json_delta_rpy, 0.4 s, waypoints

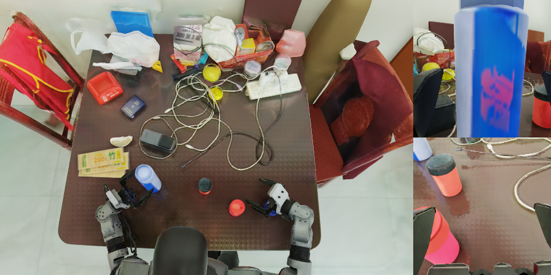R 268 -195 109, 47 80 -36, 83 -55 -13, 81. L 274 177 141, 62 -71 33, -75 -66 -2, 80. Camera 76 -40 1108, 35 2 -94, 6 -100 0

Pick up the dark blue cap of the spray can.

{"right": {"position": {"x": -0.1, "y": 0.2, "z": -0.4}, "rotation": {"roll": 0.1, "pitch": 0.0, "yaw": 0.1}, "grip": 1.00}, "left": {"position": {"x": -16.2, "y": 19.1, "z": 20.0}, "rotation": {"roll": -0.1, "pitch": 0.5, "yaw": 0.2}, "grip": 1.00}}
